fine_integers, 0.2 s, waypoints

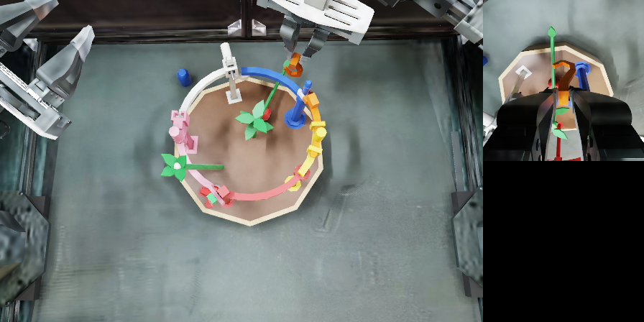R 289 -78 184, -16 9 -98, -43 -90 -1, 10. L 238 196 362, 74 -66 7, 65 74 17, 45. Camera 2 5 718, 22 1 -98, -1 -100 -1
28914,-7803,18378,-30007,6776,2709,1025,23847,19577,36158,6629,13668,-4438,4535

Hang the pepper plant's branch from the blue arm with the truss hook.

29023,-8129,18853,-30066,6919,2455,0,28358,21245,32690,8116,15073,-2862,4620
